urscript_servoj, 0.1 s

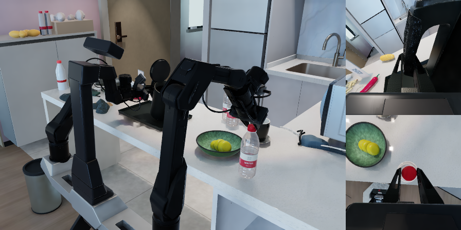R joints -10 95 -81 37 7 -9, 375 -368 216, 61 3 -80, 4 -100 -1, 30. L joints 5 131 -55 -79 -14 24, 562 342 152, 99 -15 0, -13 -89 -43, 17. Camera -481 -826 644, 66 65 -38, 70 -72 0
servoj([-0.1818, 1.6589, -1.4207, 0.6415, 0.1309, -0.1535]) # right
rq_move(179) # right
servoj([0.0945, 2.2870, -0.9609, -1.3808, -0.2360, 0.4238]) # left
rq_move(212) # left

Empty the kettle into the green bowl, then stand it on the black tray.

rq_move(255) # right
servoj([0.1273, 2.3699, -0.9596, -1.4158, -0.2632, 0.3364]) # left
rq_move(255) # left
